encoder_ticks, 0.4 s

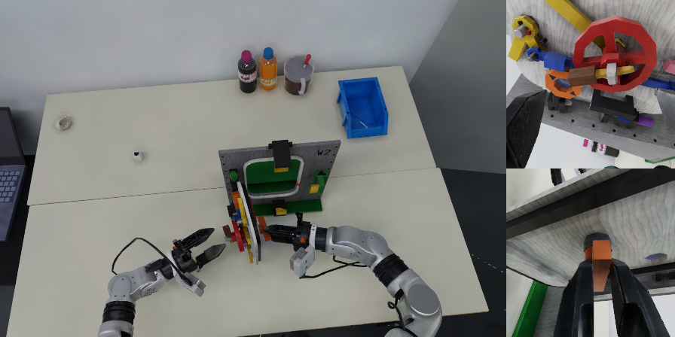R joints -62 -59 61 14 5 -44 15, 325 -15 184, 27 94 -20, 39 8 92, 11. L joints -45 63 -46 32 23 -66 25, 319 105 181, 42 -90 11, -15 -19 -97, 82. Camera 79 22 1017, 44 -2 -90, -8 -100 -2
1347,1379,2740,2208,2107,1550,2213,11,1537,2766,1519,2407,2312,1294,2333,82

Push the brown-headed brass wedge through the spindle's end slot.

1347,1379,2740,2208,2107,1550,2213,0,1457,2775,1293,2473,1883,1206,2054,82
